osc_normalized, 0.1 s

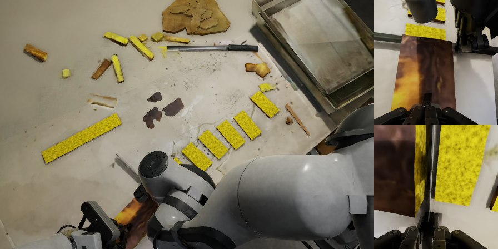R 243 75 19, -32 7 -94, 24 -96 -15, 17. L 311 221 60, -14 -52 -84, -95 -15 26, 1. Camera 233 58 943, 24 -19 -95, -61 -79 0

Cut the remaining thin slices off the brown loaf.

[0.001, -0.010, 0.000, -0.017, -0.001, 0.004, 1.00, 0.000, 0.000, 0.000, 0.000, 0.000, 0.000, 0.99]
